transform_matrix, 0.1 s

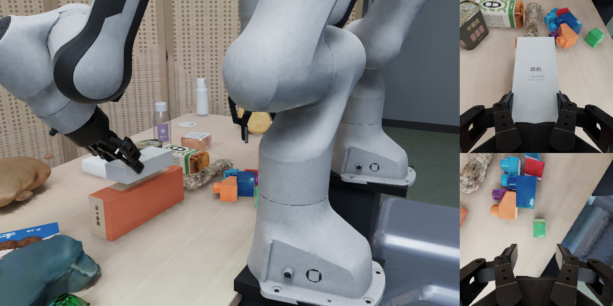R 150 44 169, -2 1 -100, -86 -51 1, 50. L 345 251 137, -8 -63 -78, -100 8 4, 50. Camera -192 812 424, 45 -83 -33, -88 -48 0
right matrix: 0.510 -0.860 -0.023 0.150 -0.860 -0.510 0.011 0.044 -0.021 0.014 -1.000 0.169; gripper: 0.050
left matrix: -0.037 -0.996 -0.077 0.345 -0.776 0.077 -0.626 0.251 0.630 0.037 -0.776 0.137; gripper: 0.050

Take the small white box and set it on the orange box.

right matrix: 0.508 -0.861 0.000 0.144 -0.861 -0.508 0.002 0.040 -0.002 -0.001 -1.000 0.128
left matrix: -0.047 -0.998 -0.049 0.353 -0.766 0.067 -0.640 0.244 0.641 0.008 -0.767 0.136; gripper: 0.051
